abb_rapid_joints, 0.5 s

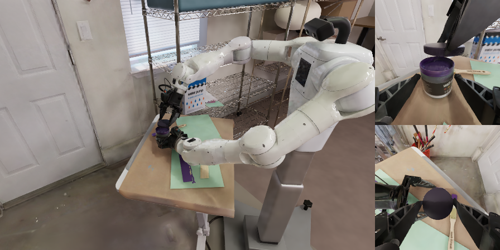R joints -4 -64 -14 -58 78 42 19, 621 -69 110, 35 37 -86, 72 -70 0, 70. L joints 39 -73 -6 -45 -62 -15 -13, 615 -46 37, 66 -71 -25, -73 -68 0, 84. Camera 386 803 666, 11 -83 -54, -99 -13 0
T_ROB_R: MoveAbsJ [-3.8,-63.9,-13.7,-57.9,78.0,42.1,19.5], vmax, fine, tool0;
T_ROB_R: g_MoveTo 70.4;
T_ROB_L: MoveAbsJ [38.7,-73.3,-5.9,-45.2,-61.9,-15.4,-12.8], vmax, fine, tool0;
T_ROB_L: g_MoveTo 84.0;

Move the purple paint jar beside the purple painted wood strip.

T_ROB_R: MoveAbsJ [-3.5,-67.2,-16.0,-53.9,79.4,41.1,19.8], vmax, fine, tool0;
T_ROB_R: g_MoveTo 55.0;
T_ROB_L: MoveAbsJ [37.7,-78.2,-6.4,-38.1,-62.5,-15.9,-14.9], vmax, fine, tool0;
T_ROB_L: g_MoveTo 85.0;
